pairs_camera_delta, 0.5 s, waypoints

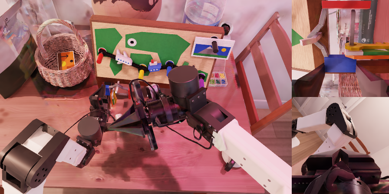R -74 66 544, -96 28 -3, -26 -91 -33, 0. L -147 -19 861, 12 -84 53, -3 53 85, 48. Camera 849, 3 -52 -85

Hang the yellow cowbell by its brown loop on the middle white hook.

R: position x=+24 y=+4 z=+4 rotation rx=+0.4 ry=+3.1 rz=+2.1 | L: position x=+0 y=+1 z=+2 rotation rx=-0.1 ry=-0.3 rz=+0.2 grip=+16
